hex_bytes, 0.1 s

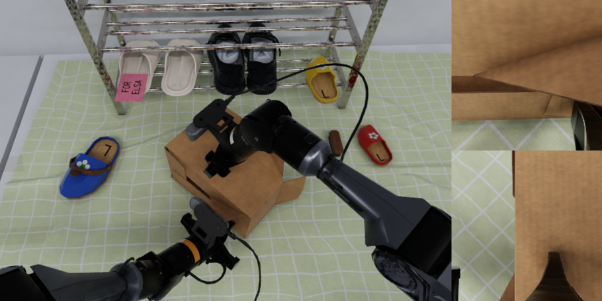R -8 615 377, -30 92 27, 67 0 74, 50. L 6 719 266, 57 57 60, 73 -1 -68, 0. Camera 777, 0 84 54, 100 0 0

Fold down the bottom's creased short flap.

8008008008048078067F77C080C790800800800FEF
